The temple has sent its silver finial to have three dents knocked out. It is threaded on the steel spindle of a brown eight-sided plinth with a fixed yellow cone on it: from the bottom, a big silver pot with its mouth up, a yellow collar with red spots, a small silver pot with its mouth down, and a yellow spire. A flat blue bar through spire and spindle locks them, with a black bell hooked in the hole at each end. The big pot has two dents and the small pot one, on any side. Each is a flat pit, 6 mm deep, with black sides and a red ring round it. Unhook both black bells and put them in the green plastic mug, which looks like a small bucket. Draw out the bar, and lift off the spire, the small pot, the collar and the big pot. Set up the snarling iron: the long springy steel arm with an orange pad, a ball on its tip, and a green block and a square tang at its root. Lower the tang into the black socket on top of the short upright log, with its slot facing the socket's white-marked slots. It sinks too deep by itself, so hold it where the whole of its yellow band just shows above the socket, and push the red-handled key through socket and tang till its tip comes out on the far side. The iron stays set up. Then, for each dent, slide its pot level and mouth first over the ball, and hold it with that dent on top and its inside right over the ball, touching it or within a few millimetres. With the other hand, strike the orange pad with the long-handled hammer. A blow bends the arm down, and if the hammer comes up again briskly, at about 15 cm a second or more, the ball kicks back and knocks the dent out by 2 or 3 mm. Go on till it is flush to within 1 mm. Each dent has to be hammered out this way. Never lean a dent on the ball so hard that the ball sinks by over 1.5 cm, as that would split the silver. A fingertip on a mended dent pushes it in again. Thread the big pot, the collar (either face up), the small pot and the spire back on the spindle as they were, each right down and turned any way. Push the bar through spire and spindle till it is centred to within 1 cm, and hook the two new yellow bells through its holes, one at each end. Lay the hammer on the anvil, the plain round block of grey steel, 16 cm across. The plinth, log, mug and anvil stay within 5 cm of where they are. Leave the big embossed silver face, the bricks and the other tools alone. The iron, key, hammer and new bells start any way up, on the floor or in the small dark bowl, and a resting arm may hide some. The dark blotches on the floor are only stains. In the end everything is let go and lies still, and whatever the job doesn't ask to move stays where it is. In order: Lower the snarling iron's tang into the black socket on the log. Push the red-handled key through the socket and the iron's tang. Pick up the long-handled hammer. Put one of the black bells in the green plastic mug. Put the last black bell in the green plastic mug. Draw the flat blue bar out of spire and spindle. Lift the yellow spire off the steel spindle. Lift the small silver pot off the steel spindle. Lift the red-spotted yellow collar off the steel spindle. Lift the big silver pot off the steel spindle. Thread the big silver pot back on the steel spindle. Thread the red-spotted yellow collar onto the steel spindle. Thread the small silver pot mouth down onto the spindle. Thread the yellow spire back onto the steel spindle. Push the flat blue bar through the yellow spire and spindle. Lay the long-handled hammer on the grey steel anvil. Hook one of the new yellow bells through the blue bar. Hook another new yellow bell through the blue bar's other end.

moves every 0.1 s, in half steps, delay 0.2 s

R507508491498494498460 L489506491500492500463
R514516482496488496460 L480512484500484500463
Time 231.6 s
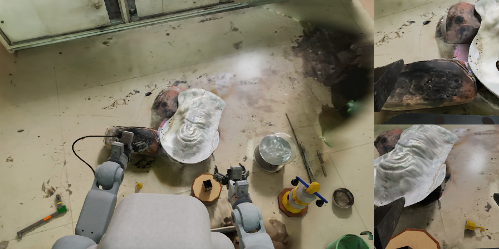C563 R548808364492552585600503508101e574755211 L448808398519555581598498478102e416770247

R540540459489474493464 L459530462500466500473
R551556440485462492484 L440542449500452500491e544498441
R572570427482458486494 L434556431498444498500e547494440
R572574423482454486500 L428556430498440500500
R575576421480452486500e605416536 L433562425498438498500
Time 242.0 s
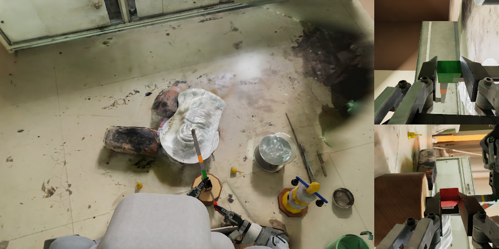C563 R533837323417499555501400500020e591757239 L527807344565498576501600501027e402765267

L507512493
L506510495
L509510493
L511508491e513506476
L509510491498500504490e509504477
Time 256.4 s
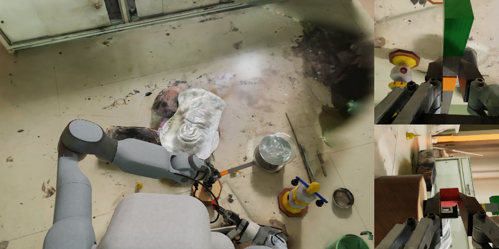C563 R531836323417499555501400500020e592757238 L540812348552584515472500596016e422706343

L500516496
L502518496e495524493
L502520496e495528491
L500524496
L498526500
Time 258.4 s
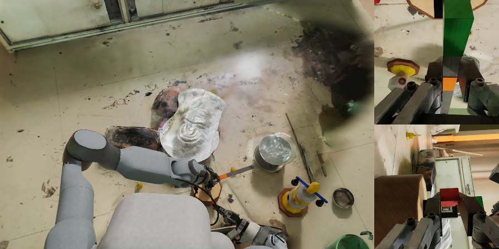C563 R531836323417499555501400500020e592757238 L540824348553584515472500596016e422717339

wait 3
R499500506
R495500513
R494500519
R492500521
R492500521
R492500519
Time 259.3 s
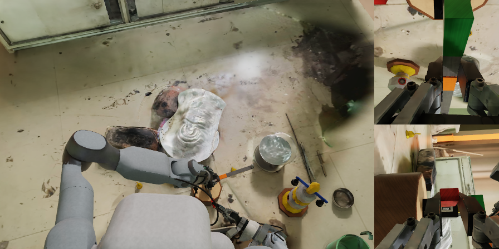C563 R530836326417500555500400500020e591757240 L540824348553584515472500596016e422717339

R493500523
R491502525
R492502519
R494502515
R493502513
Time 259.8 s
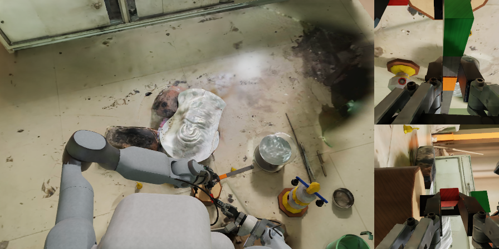C563 R529835331417499556501400500020e590758242 L540824348553584515472500596016e422717339

R492500515
R493502513
R493502513
R493502513e504498516
R493500513e506498513
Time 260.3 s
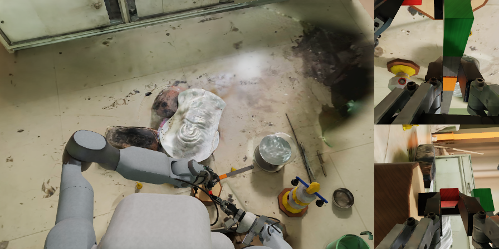C563 R528836335417499556501400500020e589759244 L540824348553584515472500596016e422717339

R496502504
hold
hold
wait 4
R498500500500500500514 L500498500500500500522
R498500500500500500511 L500498500500500500522
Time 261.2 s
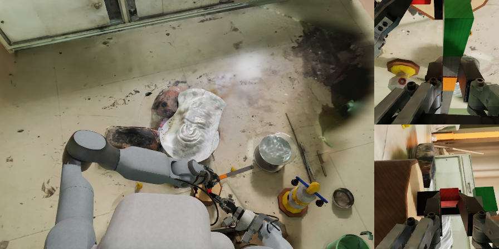C563 R527836336417499556501400500020e590759246 L540824348553584515472500596016e422717339

R500500500500500500509 L500500500500500500518
L496504500500500500505
L496504500
L496504500
hold
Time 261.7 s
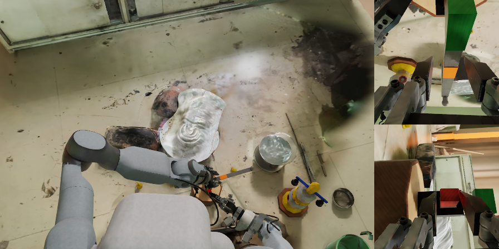C563 R527836336417500556500400500029e590759246 L541823348553583515473500596036e421717339

R513500490 L490488497
R526500481 L481474494
R555496472495510507525 L474452485488494497534
R575488469492518515525 L475436475477490493534
R578478479487528526518 L485438472466486486524
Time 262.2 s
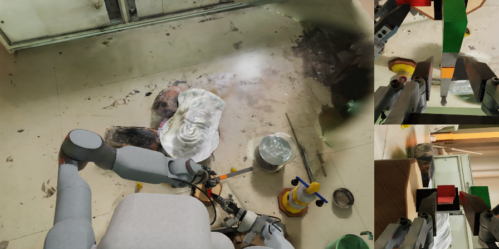C563 R532834334418497558503400500037e590758243 L537819346553584513470504595047e417715339

R574470498484538532505 L492448465456482483507
R565462503484540538500 L494458468450478484500
R557460506484540540500e499486442 L498462468448476484500
R555458508484542540500e503480439 L498472468450474484500
R553458504484540540500 L496480468450474484500e467512480
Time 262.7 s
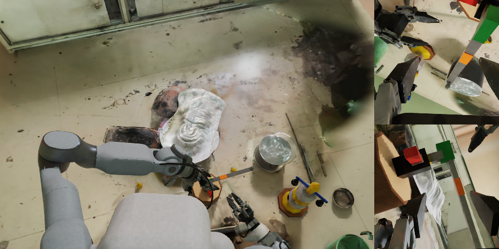C563 R553826334446486583535407507054e590755230 L534805338564576490458546579070e404713335

R553456504484540540500 L496494462450472484500e471520477
R553454508486540540500 L494504464452470487500
R549456508487540542500e506470451 L493516455450468488500
R548458511486540540500e509468459 L497518458452464487500
R539462510486538540500 L495528456453462491500
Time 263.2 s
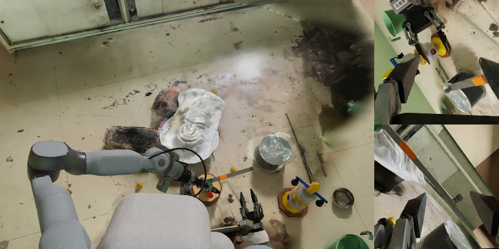C563 R570817337489487599568427498054e590749215 L533802329578558478452580537070e395720327

R541464509487540542500 L497530456455462491500
R541464509486540540500 L499530456455462493500
R542464511486540540500 L497536456455460497500
R542466511489540542500 L497538458458460499500
R540466514489542542500 L497540456456460501500
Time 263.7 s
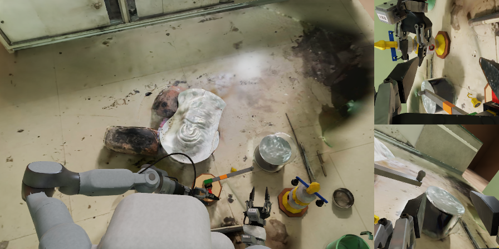C563 R585811339528506596586453478054e588744206 L532810320589545488454587483070e389732316

R540472514486542540500 L497542460456458505500
R538470516488540540500 L498544462459458507500e491546441
R540472514490542539500 L498546462459460513500e498544444
R540470516490542539500 L498548466458460517500
R540472518490542539500 L505544469460460519500
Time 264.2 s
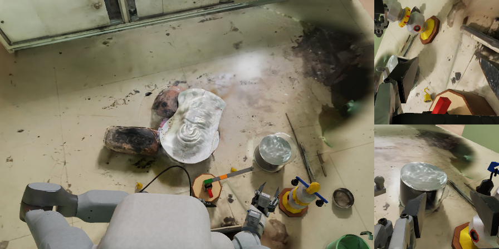C563 R597809340555536575583480448054e580748204 L530823312587549505465568435070e388742303

R544472519490542537500 L507546469462462520500
R540476518490540533500 L507548469462464522500
R540476516491538531500 L505550471460462523500
R530482513497526523500 L505548473460462523500
R523484511499516512500e521512542 L503552475463462524500
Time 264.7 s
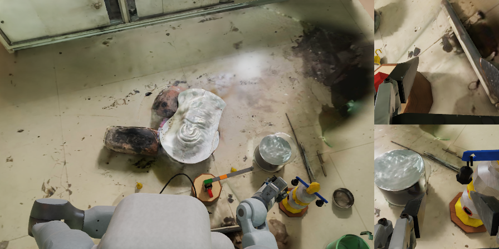C563 R606807341561565546563497422054e569759214 L529837306570570513484533407070e393753293

R510494503499508506500e543494521 L504548479466464522500
R509492505 L504544479468466520500
L501532488477476513500
L503518494487486508500
Re518494502 L498512500494494505500e512486549
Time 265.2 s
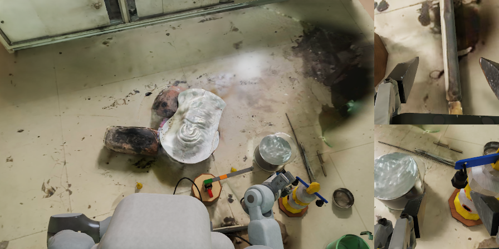C563 R609805342560568542557500418054e570763221 L530849301553585508510503401070e403761287

Re518494502 L503502506
hold
hold
hold
hold
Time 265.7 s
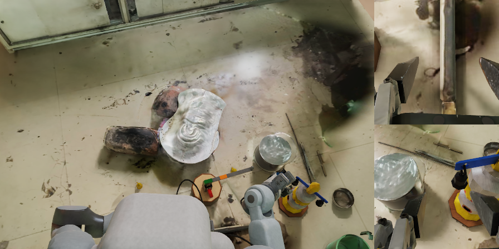C563 R609805342560568542557500418054e572762220 L529851301551586507513501401070e406761292

R502504498504498496477 L508510499500500500486
R506506497507496491477 L514522500500500500486
R509518489512494483484 L520540500500500500490
R513522488517492476495 L524554497e542508517
R510534481517490476500 L522554497e543506521
R512532483519490476500 L517548508
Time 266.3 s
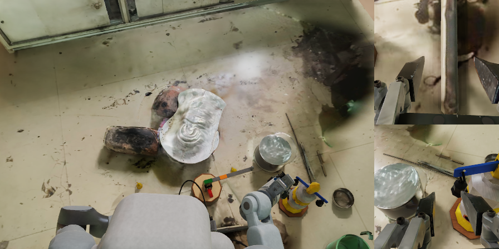C563 R612806342566555551560501420032e574758215 L534857300552585507513500401057e410762292

R514532482517490476500 L513538509
R514532482517490474500 L510530503
R521532488517492474500 L506516499
R523538491516492478500 L502508496e510494517
R529532507510494485500 L500502496498500500460e506492521
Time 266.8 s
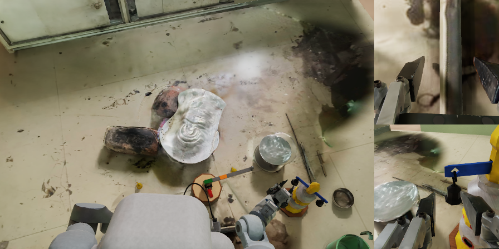C563 R616810340571526565567501426032e575754209 L538865302551586508513501401057e418763295

R534526518503498492500 L498500504500500502460
R531512527 L500486504500500500460
R529506525 L502472500500500500474
R518500514 L502448500500500498476
R509498505 L509430505500500498476e486478532
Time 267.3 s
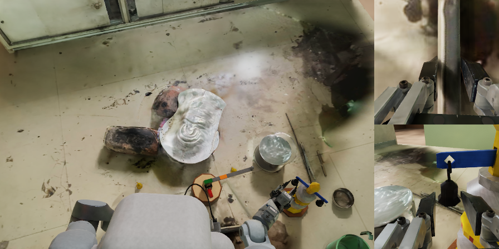C563 R622816343571518568569500428032e575756213 L536865301549587507513501401026e418762298

R502498502500500500468 L511424507502500498476e486474540
R502498502500500500468 L511426505
R502498502500500500480 L506454495
R502492500496500504480 L506464497
R500488498491500509480 L502464504e499474540
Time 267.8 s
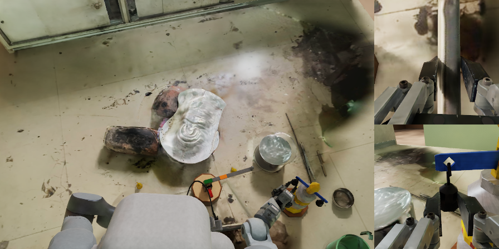C563 R623816344571518568569500428021e577756213 L537850301550586507513501401026e415758303

R495486494484498518490 L505472506e503470548
R491488493479498525490 L505484507
R491482495477498525490 L506492499
R489482495475500527490e515486492 L506492495e512480533
R492482499478500523490e512492501 L506492497e515474541
